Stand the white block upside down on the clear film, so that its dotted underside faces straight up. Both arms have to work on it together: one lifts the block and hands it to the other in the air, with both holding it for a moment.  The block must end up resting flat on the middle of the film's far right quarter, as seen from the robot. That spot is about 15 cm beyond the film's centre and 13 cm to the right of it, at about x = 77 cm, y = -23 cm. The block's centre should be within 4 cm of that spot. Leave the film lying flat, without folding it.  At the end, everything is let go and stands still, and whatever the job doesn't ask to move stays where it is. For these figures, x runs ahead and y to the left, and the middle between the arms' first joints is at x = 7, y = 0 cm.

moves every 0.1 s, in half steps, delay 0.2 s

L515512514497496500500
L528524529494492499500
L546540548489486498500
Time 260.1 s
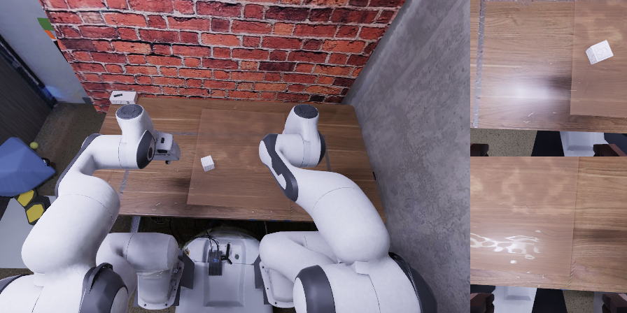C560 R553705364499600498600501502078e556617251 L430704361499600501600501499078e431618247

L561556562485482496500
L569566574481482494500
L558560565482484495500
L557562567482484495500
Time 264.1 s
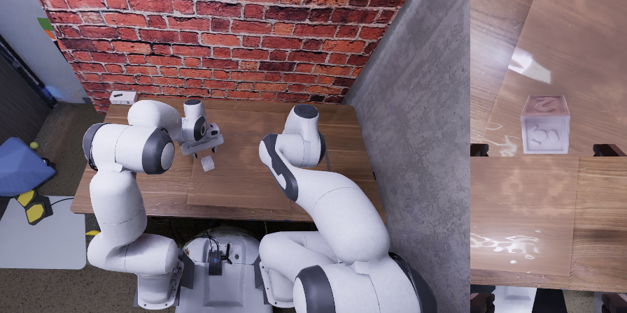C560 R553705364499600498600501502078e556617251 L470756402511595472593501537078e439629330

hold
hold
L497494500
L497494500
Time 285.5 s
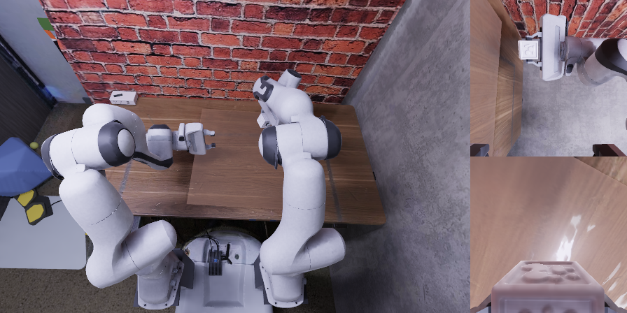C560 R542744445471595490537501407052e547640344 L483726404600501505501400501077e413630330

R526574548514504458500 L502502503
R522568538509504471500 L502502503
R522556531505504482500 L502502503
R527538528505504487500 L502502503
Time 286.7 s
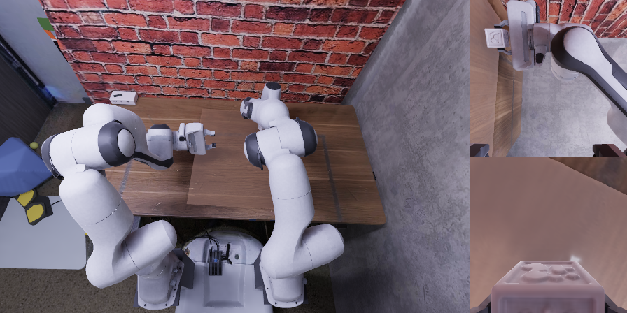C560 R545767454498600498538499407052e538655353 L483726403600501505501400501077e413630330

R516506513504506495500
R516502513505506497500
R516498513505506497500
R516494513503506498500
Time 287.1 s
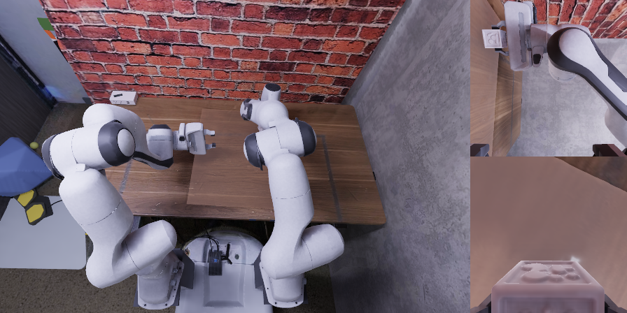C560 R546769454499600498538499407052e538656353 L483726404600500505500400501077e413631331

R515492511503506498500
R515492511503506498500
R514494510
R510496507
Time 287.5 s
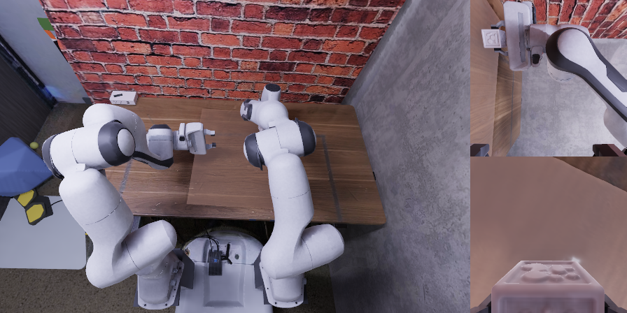C560 R546769455499600499537500407052e538657353 L484726404600500505500400501077e413631331

R507498503
hold
hold
hold
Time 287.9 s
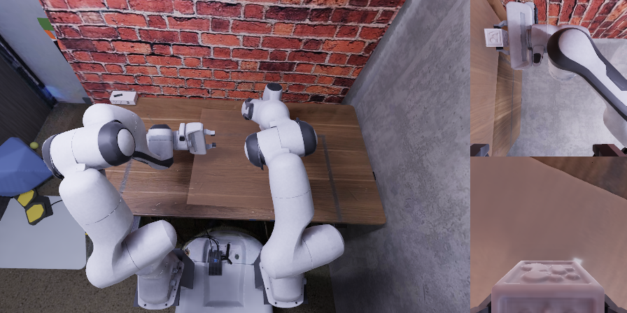C560 R548768456499600500535500406052e539657354 L484726404600500505500400501077e413631331

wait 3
R498506501
R498512501
R498516501
R498518501
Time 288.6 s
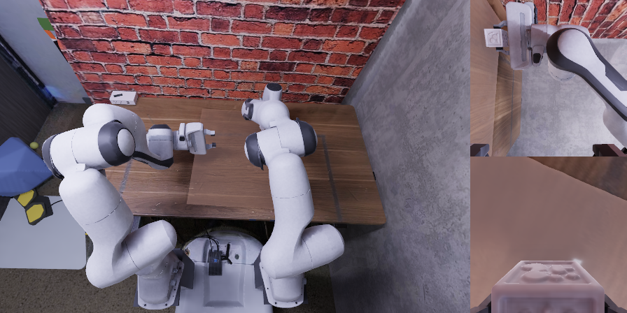C560 R548768455500600500535500406052e539657354 L484726404600500505500400501077e413631331

R497518500
R496518501
R496518501
R494518502
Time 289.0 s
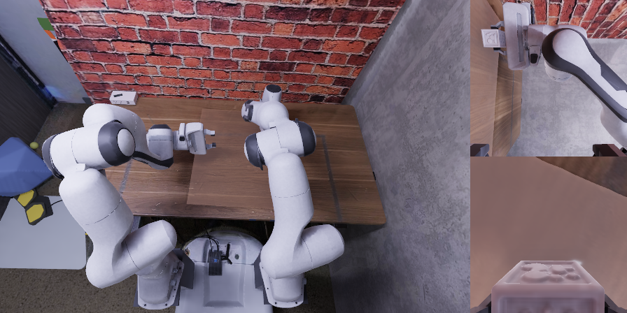C560 R548771455501600500535500406052e538659354 L484726404600500505500400501077e413631331

R494518502
R500500500500500500500
hold
hold
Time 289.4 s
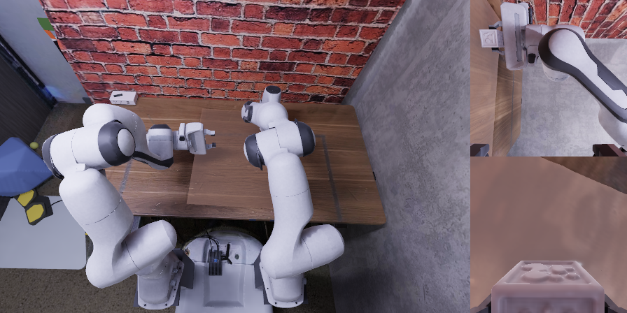C560 R548772456501600500536500407052e538660355 L484726404600500505500400501077e413631331

hold
R500500500500500500527
R500500500500500500527
R500500500500500500518
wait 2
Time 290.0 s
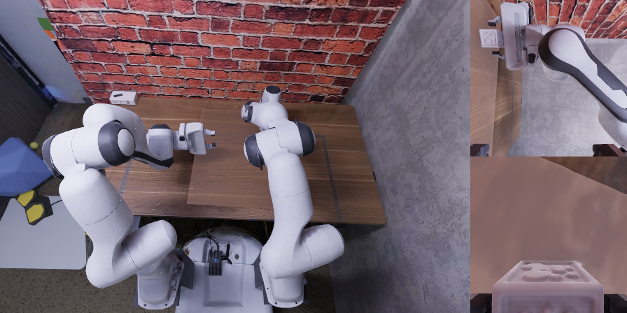C560 R548772456501600500536500407079e538660355 L484726404600500505500400501077e413631331

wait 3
R500478500
R500454500
R499424498
R497396495
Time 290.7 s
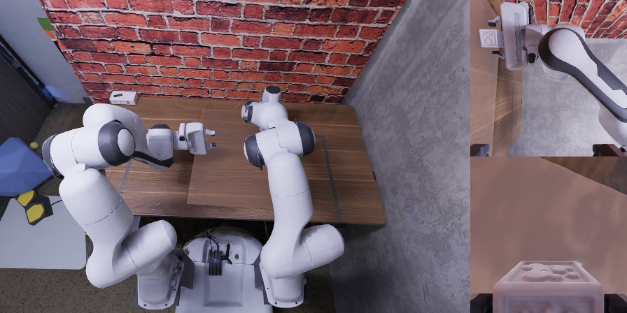C560 R548772456502600501536500407077e538659354 L484726404600500505500400501077e413631331

R494390487
R493396483
R494420477
R496446473
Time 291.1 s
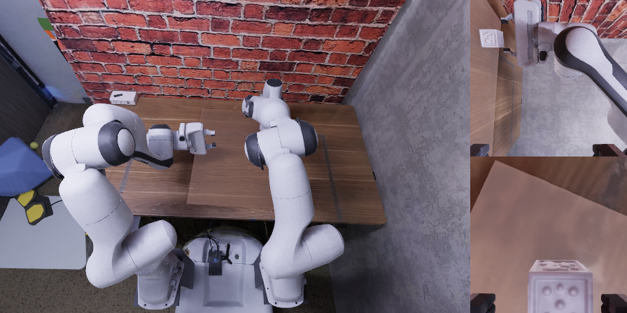C560 R549759459502600502536502407077e539655352 L484726404600500505500400501077e413631331

R496470471494500502500
R496484471494500502500
R496488471494500502500
R496488471
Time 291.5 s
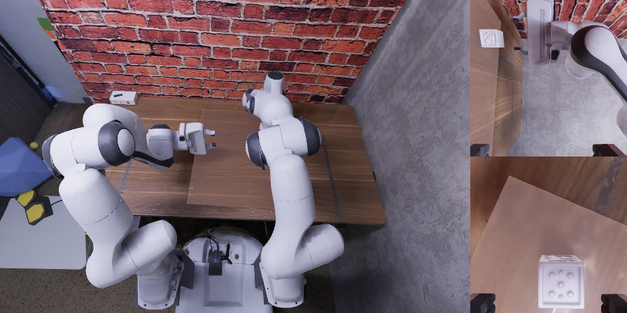C560 R548754459502600503536502407077e539651351 L484726404600500505500400501077e413631331

R496488471
R496488471
R497486475
R496486481
R499490488
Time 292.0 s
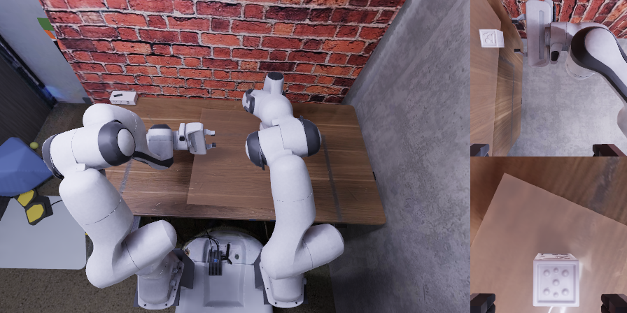C560 R548754457502600501536500407077e539651350 L484726404600500505500400501077e413631331

R501496494
hold
R502504503
R501506504
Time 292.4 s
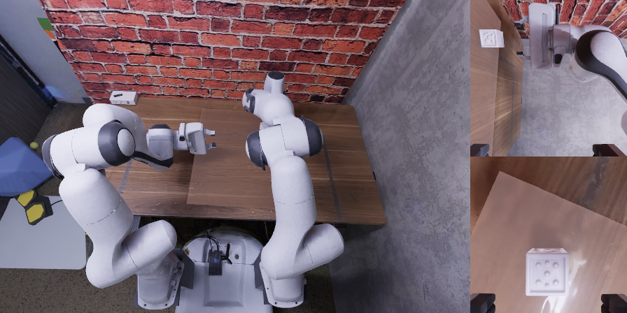C560 R548752455501600500535500406077e539648348 L484726404600500505500400500077e413631331

R500504507
R500504507
R500504507
R500504507
R500504507
R500504507
R500504507
R500504507
R500504507
R500504507
R500504507
R501502504
hold
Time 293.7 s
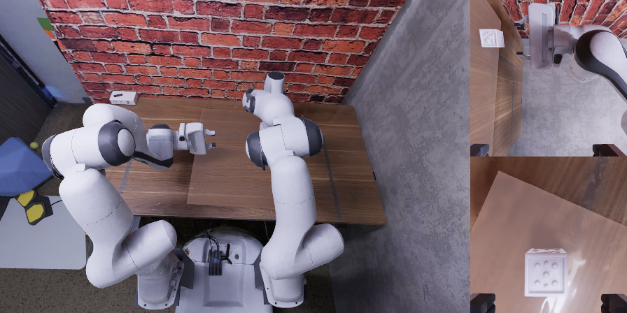C560 R548752455501600500536499407077e539648349 L484726404600500505500400500077e413631331

hold
hold
hold
hold
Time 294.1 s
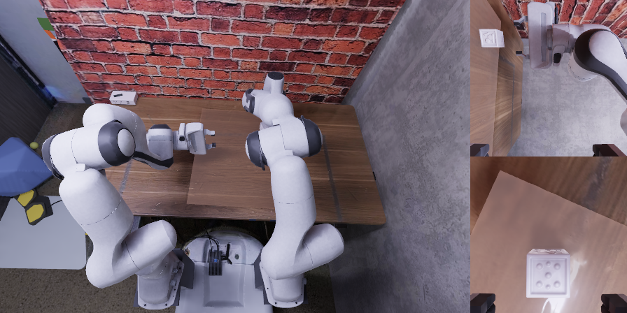C560 R548753455501600500536499407077e539649349 L484726404600500505500400500077e413631331

hold
hold
hold
hold
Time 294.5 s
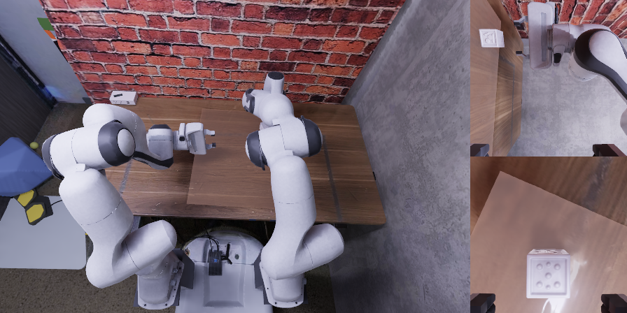C560 R548752456501600500536500407077e539649349 L484726404600500505500400500077e413631331

hold
hold
hold
hold
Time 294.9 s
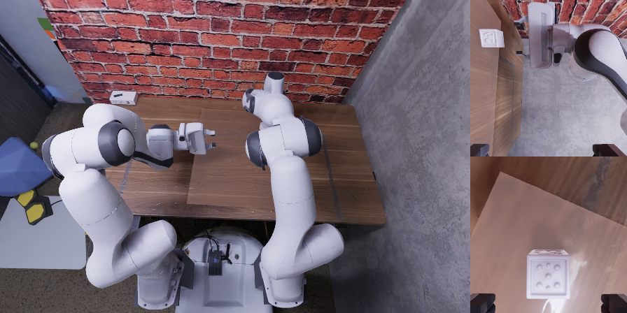C560 R548752456501600500536500407077e539649349 L484726404600500505500400500077e413631331

hold
hold
hold
hold
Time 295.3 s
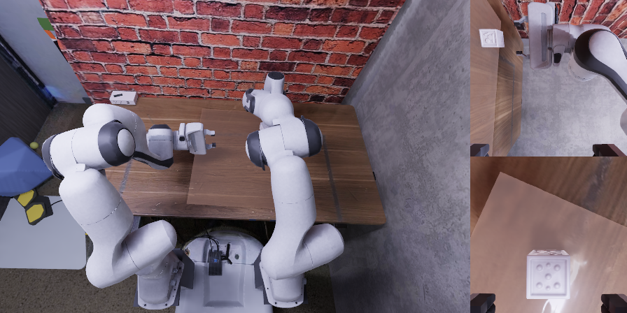C560 R548752456501600500536500407077e539649349 L484726404600500505500400500077e413631331

done
